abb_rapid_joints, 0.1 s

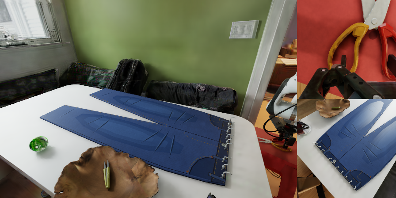R joints -46 84 -17 -77 44 154 61, 267 -555 -231, -1 1 -100, 49 -87 -1, 70. Camera 240 560 452, 71 -56 -43, -62 -78 -3
MoveAbsJ [-45.7,83.8,-16.6,-77.2,44.4,154.4,60.8], vmax, fine, tool0;
g_MoveTo 70.3;

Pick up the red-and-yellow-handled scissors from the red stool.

MoveAbsJ [-46.7,87.1,-16.3,-72.8,43.2,154.0,62.0], vmax, fine, tool0;
g_MoveTo 70.2;
